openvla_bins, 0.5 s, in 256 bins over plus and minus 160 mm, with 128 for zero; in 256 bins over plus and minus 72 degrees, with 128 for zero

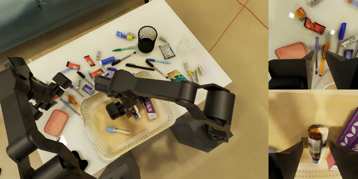R -10 79 629, 11 43 90, 86 -49 13, 56. L -316 42 593, -1 26 97, 61 -76 21, 22. Camera 651, 0 -26 -97

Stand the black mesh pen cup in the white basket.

128 123 107 129 126 129 152 128 128 128 128 128 128 70
